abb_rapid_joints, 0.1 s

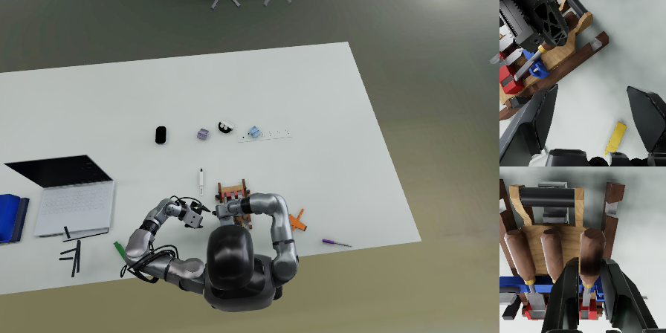R joints -114 -19 104 2 -1 -5 59, 221 46 60, 7 1 -100, -9 100 0, 17. L joints -74 85 -86 4 -31 -36 -62, 212 139 89, -17 -63 -76, -83 51 -24, 62. Camera 24 -35 1083, 38 -3 -93, -7 -100 0
T_ROB_R: MoveAbsJ [-113.9,-18.8,104.0,1.8,-0.6,-5.4,59.2], vmax, fine, tool0;
T_ROB_R: g_MoveTo 16.5;
T_ROB_L: MoveAbsJ [-74.4,85.5,-85.7,3.5,-31.2,-36.0,-61.6], vmax, fine, tool0;
T_ROB_L: g_MoveTo 62.1;

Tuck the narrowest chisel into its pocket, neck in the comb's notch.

T_ROB_R: MoveAbsJ [-113.7,-18.9,104.2,2.2,-1.0,-5.8,58.9], vmax, fine, tool0;
T_ROB_R: g_MoveTo 0.0;
T_ROB_L: g_MoveTo 63.0;
